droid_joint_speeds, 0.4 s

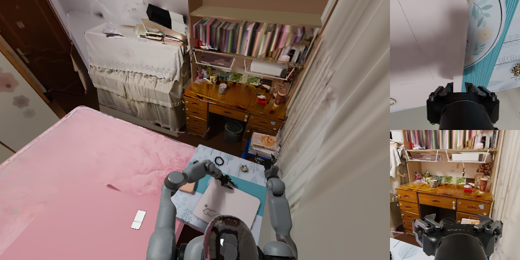R joints -59 64 34 103 28 -34 5, 654 -394 281, 97 -9 -24, -9 -100 0, 102. L joints -5 -83 88 -46 129 18 -47, 489 -181 45, -22 -69 -69, 88 -45 17, 29. Camera -46 66 1332, 66 4 -75, 2 -100 -3

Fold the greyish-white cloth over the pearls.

[0.00, 0.00, 0.00, 0.00, 0.00, 0.00, 0.00, 0.00, 0.16, -0.11, -0.16, 0.19, 0.16, -0.01, -0.02, 0.71]
